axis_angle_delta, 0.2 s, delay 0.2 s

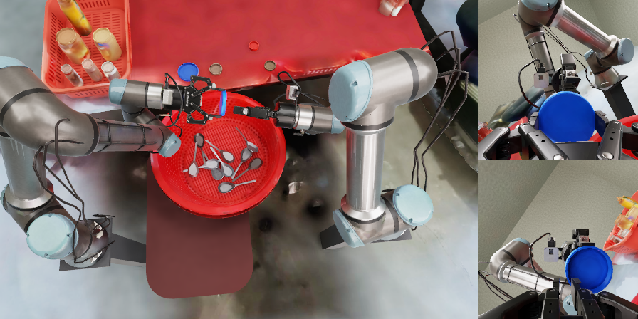R 310 -36 265, 13 98 14, 51 5 -86, 19. L 348 9 246, -13 -98 -15, -84 19 -50, 74. Camera -151 -7 1116, 34 -2 -94, -9 -100 -1

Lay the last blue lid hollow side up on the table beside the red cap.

right position: 1.7 2.9 0.8; rotation: -0.88 0.04 -0.48 3.5; gripper: 1.9
left rotation: -0.68 -0.72 -0.13 0.1; gripper: 3.3
